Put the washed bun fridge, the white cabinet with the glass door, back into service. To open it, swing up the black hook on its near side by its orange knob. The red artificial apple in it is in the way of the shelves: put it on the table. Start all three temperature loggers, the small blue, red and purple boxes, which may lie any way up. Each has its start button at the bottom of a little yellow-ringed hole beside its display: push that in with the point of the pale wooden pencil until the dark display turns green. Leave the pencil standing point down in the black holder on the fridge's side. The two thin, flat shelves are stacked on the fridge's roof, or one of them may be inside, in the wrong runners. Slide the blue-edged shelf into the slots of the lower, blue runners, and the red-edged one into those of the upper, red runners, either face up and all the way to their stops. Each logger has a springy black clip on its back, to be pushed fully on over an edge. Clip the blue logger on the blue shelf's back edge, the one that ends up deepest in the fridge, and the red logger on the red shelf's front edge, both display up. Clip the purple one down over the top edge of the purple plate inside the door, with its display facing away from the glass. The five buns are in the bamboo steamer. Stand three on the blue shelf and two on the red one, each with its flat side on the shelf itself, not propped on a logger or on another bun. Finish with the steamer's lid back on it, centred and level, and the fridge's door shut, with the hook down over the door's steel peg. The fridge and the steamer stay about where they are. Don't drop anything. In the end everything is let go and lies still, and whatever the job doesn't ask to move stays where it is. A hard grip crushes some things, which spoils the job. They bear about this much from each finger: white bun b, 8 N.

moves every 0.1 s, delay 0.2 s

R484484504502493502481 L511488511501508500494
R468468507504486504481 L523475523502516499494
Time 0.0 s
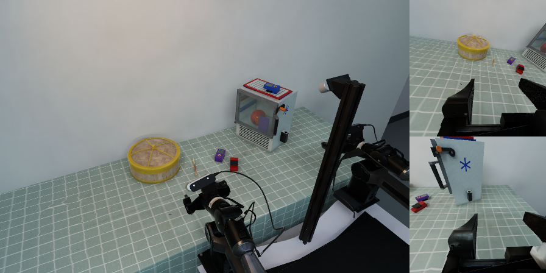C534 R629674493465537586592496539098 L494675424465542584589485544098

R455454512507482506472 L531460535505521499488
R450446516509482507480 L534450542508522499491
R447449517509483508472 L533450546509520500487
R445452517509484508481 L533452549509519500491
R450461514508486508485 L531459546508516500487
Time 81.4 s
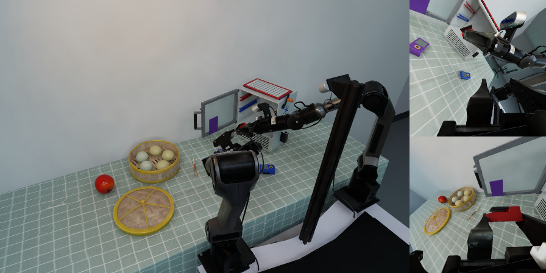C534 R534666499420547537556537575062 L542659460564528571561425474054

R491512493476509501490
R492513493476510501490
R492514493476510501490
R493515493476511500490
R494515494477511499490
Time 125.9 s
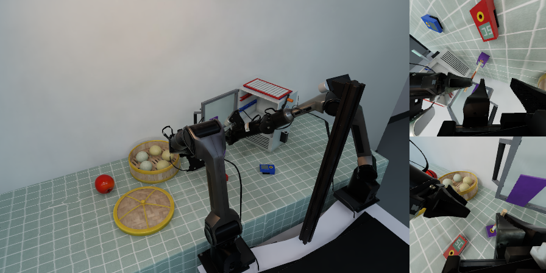C534 R513679506421552532538500593006 L498685491540564566413549505060

R496490501501500503495
R497494501
R498496501
R499498501
hold
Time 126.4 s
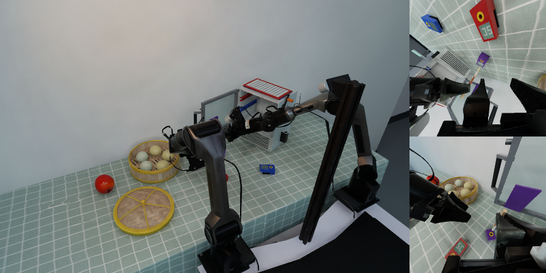C534 R513676507419549533538500593006 L498685491540564566413549505060

hold
hold
hold
R514500494 L514500500500503499500
R528500489 L528500499500506499500
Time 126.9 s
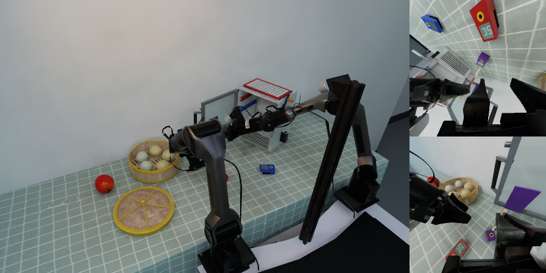C534 R512675507419549533538500593006 L498685491540564566413549505060

R539502484 L539500498500508499500
R530505488 L531500497500505500500
R530506488499500498495 L530498496501505500500
R535506486 L531497495501505501500
R541506484 L536498494501506501500
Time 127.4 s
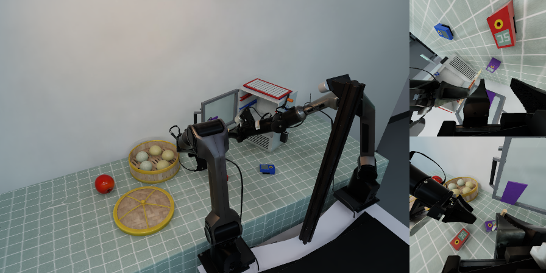C534 R523673502418548533537500593006 L510686490546564562414550512060

R531506488 L527498495501504501500
R531506489499500498495 L527499494501504501500
R536506488 L529499492501505501500
R542507485499500497495 L535499490501506501500
R532507489 L526498492500505501500
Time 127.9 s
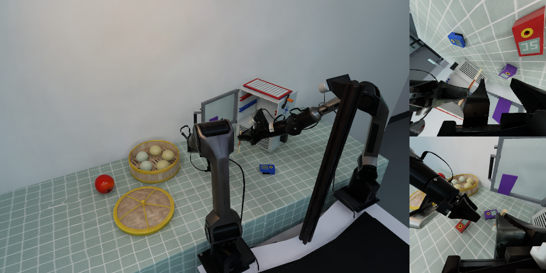C534 R537673496418548532537500593006 L523686488551563558416550520060

R532506489 L526498491500505501500
R536506487 L528499489500505501500
R542507485 L534500485500506501500
R531508489 L525500489500504501500
R530508489499500497495 L523499488501504501500
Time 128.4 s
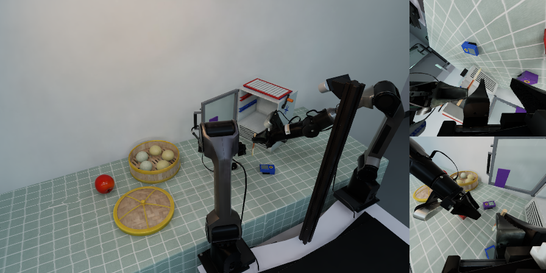C534 R551672491419549532537500593006 L536686483557563552418550527060

R530507489499500497495 L522499488501504502500
R531508489498500497495 L523500487501505502500
R529510490498500496495 L520500488500504501500
R525511491498500496495 L516500490500503501500
R518511494499501496495 L510499493
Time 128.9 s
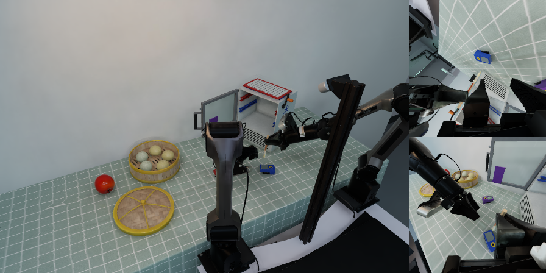C534 R561671487418548532536500593006 L546686478560564548420550534060

R513515497499501496494 L504499496
R509518498499500496495
R508519498498501497495
R507519499498501498495
R507520499498501497495
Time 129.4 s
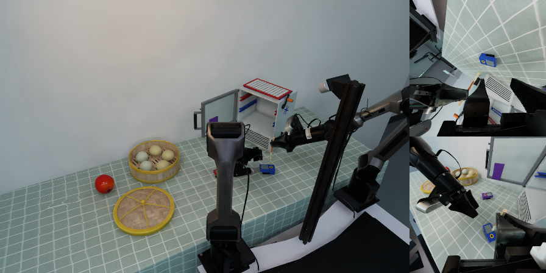C534 R565672485418548532536500593006 L549686477561564547421550535060

R507521499498501497495
R506519499498501496495
R506516500498501497495
R505513500499501497495
R505512500498501497495
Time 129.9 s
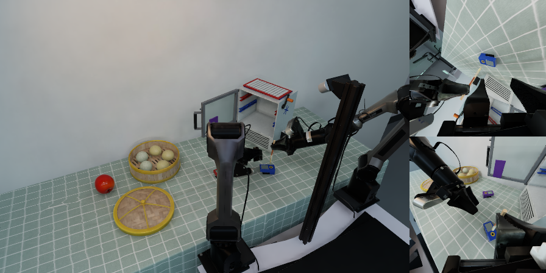C534 R566675485418548531536500593006 L549686477560564548420549535060

R505512500498501496495
R505513500498501496495
R505511500499501497495
R504508500
R502503500
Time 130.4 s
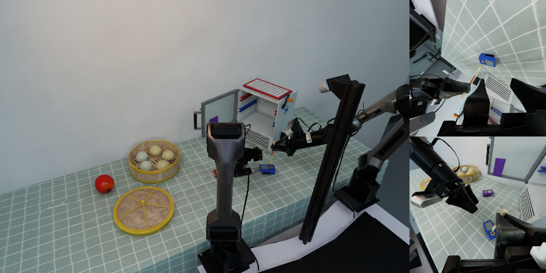C534 R567677485419550531536500593006 L549686477560564548420549535060

hold
hold
hold
R499500500
R498501501499500499495
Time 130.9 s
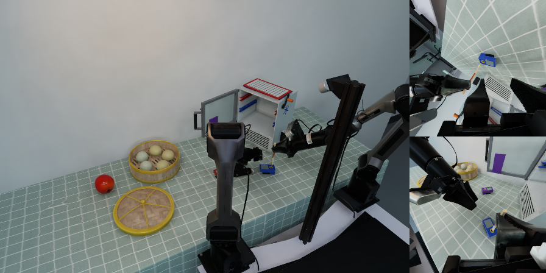C534 R567678485420551532537500593006 L549686477560564548420549535060

R498502502
R497502503
R497500503
R497498502
R497496502
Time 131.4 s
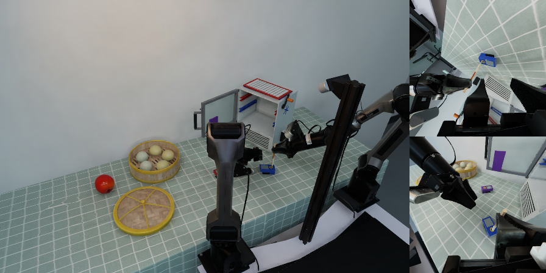C534 R568680485421553531537501593006 L549686477560564548420549535060

R497496502
R496496502
R497497501
R498498500
hold
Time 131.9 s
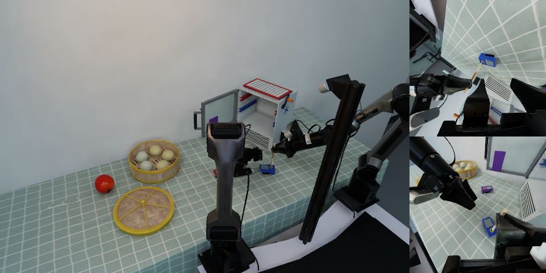C534 R567679486421552532537500593006 L549686477560564548420549535060

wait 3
R500503500
R499505501499500498495
R499506501
R498506501499500498495
R499508501
R498508501499500498495
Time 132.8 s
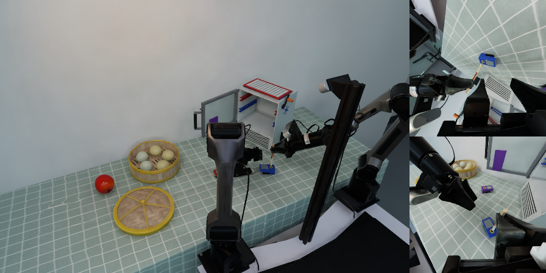C534 R566681486421553531537501593006 L549686477560564548420549535060

R499506500
R500504500
R501504500
R502504500
R502504499
